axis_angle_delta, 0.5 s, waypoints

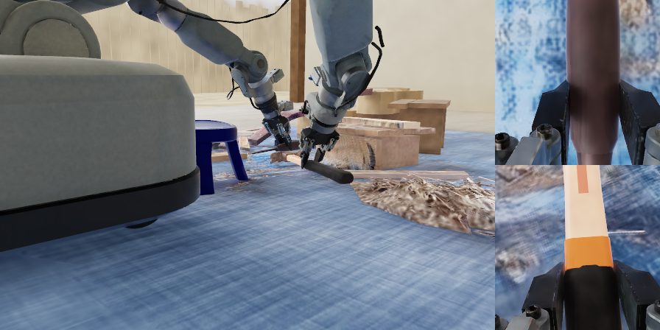R 465 -86 26, 24 52 -82, 91 -41 1, 31. L 659 169 24, 53 -1 -85, -3 -100 -1, 26. Camera -425 -827 245, 66 72 -19, 74 -68 0

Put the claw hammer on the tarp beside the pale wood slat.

right position: 0.0 0.3 -1.2; rotation: 0.99 0.05 -0.14 0.6; gripper: 0.0
left position: 0.7 -0.1 -0.8; rotation: -0.41 -0.69 0.60 0.5; gripper: 0.0
